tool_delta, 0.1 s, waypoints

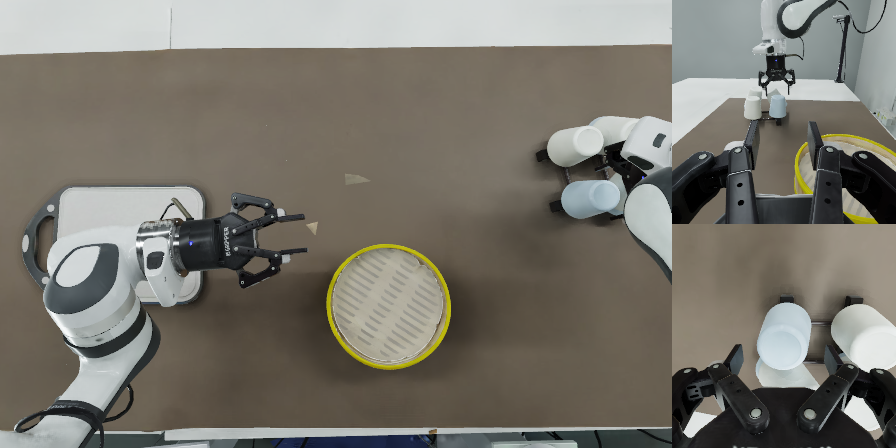R 478 782 134, -1 100 -4, -22 4 97, 88. L -64 626 48, 99 0 11, 11 0 -99, 44. Camera 896, -2 99 10, 100 2 0

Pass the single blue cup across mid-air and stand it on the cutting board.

R500501533498500501501 L500500500500500499501
